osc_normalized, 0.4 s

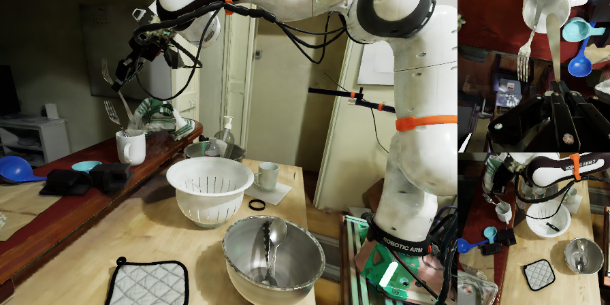R 772 126 395, 55 26 -79, -42 91 0, 7. Camera 218 638 477, 35 -87 -35, -92 -40 6

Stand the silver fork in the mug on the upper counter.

[0.013, 0.023, -0.316, 0.057, 0.029, 0.006, 1.00]
